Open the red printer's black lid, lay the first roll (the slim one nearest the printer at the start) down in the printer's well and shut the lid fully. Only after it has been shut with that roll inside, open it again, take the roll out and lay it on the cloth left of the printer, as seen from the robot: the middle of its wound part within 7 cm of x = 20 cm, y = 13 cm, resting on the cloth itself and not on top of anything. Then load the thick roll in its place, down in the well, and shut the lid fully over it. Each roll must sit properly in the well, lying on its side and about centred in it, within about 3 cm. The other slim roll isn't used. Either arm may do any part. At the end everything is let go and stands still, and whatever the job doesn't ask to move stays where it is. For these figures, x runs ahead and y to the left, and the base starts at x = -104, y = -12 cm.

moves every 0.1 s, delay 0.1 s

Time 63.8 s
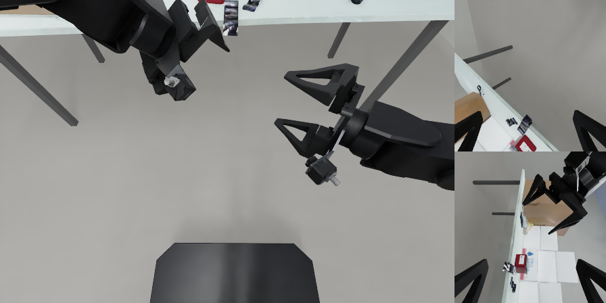C560 R521561310417506555495400504099e632529272 L489562329555577533424562481099e395502291

L486501494500501506500e497488493
L494499496e498494496
L498499498
L499498498
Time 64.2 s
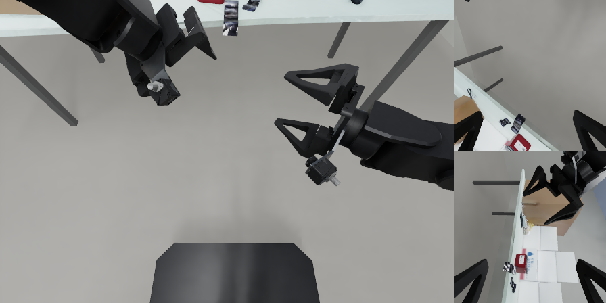C560 R521561310417506555495400504099e632529272 L484563328549581532420557481099e394498289

L499498498
L499498498
L499498498
L499499499
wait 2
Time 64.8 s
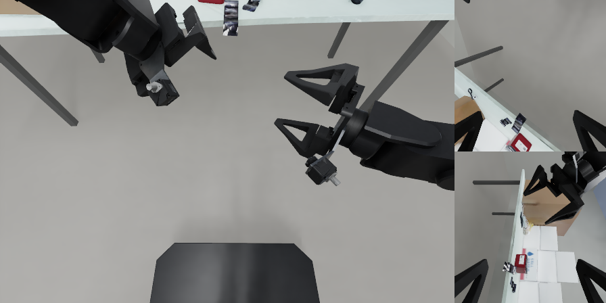C560 R521561310417506555495400504099e632529272 L484562327549581533420556482099e394498289

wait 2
B505500500
B510501500
B515501500
B519501500
B520501500
B520502500
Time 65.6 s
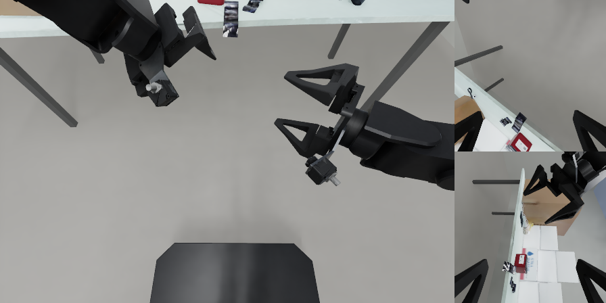C560 R517563311417506555495400504099e627531272 L479564329549581532419556482099e389499291

B520502500
B520502500
B520502500
B521502500
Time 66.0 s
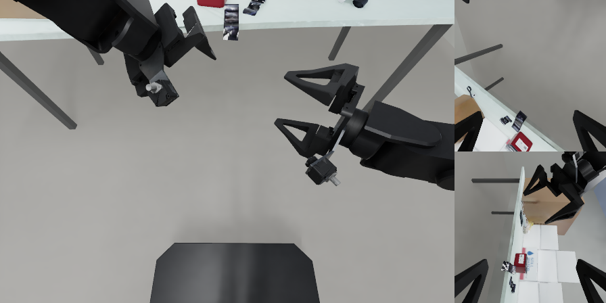C559 R523558313417506555495400504099e633526274 L486559330549581533419556482099e395495292

B521502500
B521502500
B520502500
B520502500
